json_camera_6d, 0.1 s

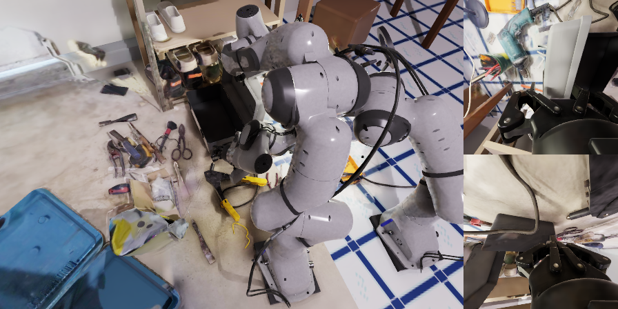R -67 -25 1234, -50 -16 85, -78 51 -36, 0. L 89 -306 1199, 12 38 92, -92 39 -4, 89. Camera 1056, 0 -58 -81
{"right": {"position": [-0.067, -0.025, 1.234], "rotation": [0.376, 0.845, 0.379, -0.780, 0.510, -0.363], "gripper": 0.000}, "left": {"position": [0.089, -0.306, 1.199], "rotation": [0.373, 0.838, -0.399, -0.920, 0.389, -0.042], "gripper": 0.089}}

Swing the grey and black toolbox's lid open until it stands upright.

{"right": {"position": [-0.050, -0.047, 1.225], "rotation": [0.349, 0.839, 0.418, -0.806, 0.496, -0.322], "gripper": 0.000}, "left": {"position": [0.087, -0.312, 1.189], "rotation": [0.371, 0.835, -0.406, -0.921, 0.388, -0.044], "gripper": 0.088}}
